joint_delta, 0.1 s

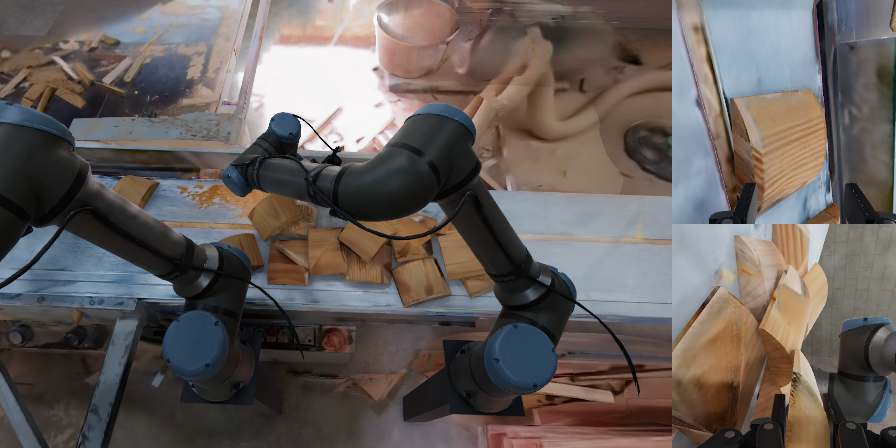R joints -34 -140 -69 -137 88 86, 364 -21 177, -49 -84 -22, -6 -22 97, 29. L joints -4 -117 -105 -58 43 12, 368 825 175, 73 -15 -67, 65 -14 75, 60. Camera -158 44 1037, 50 1 -86, 4 -100 1

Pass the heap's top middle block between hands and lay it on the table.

R499507505487499499471
